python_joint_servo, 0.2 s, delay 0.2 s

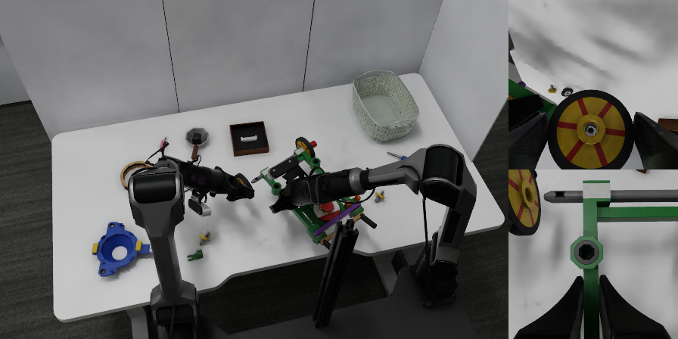R joints 62 100 -56 -43 31 70, 257 -1 105, 50 21 -84, 41 -91 2, 12. L joints -2 107 -53 -68 58 -82, 308 103 104, 2 -79 -61, 82 37 -45, 73. Camera -433 230 1231, 57 -12 -81, -21 -98 0
right.servo_j([1.077, 1.750, -0.985, -0.758, 0.549, 1.214])
right.gripper.move(0.012)
left.servo_j([-0.033, 1.860, -0.927, -1.178, 1.009, -1.437])
left.gripper.move(0.073)

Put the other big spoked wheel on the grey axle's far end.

right.gripper.move(0.000)
left.servo_j([-0.062, 1.869, -0.946, -1.177, 0.994, -1.456])
left.gripper.move(0.032)
